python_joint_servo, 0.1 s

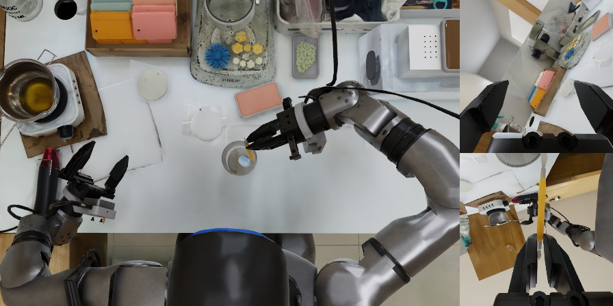R joints -96 -68 101 -5 -96 0 -60, 214 -17 209, -31 85 -42, -93 -19 31, 7. L joints 6 81 -36 26 35 -63 74, 199 248 134, 82 -57 7, -24 -46 -86, 81. Camera 149 -3 878, 7 3 -100, 1 -100 -3
right.servo_j([-1.678, -1.179, 1.764, -0.083, -1.682, -0.002, -1.049])
right.gripper.move(0.007)
left.servo_j([0.109, 1.414, -0.635, 0.450, 0.606, -1.094, 1.293])
left.gripper.move(0.081)

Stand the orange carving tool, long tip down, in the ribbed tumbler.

right.servo_j([-1.599, -1.029, 1.704, 0.044, -1.681, 0.193, -1.073])
right.gripper.move(0.001)
left.gripper.move(0.082)
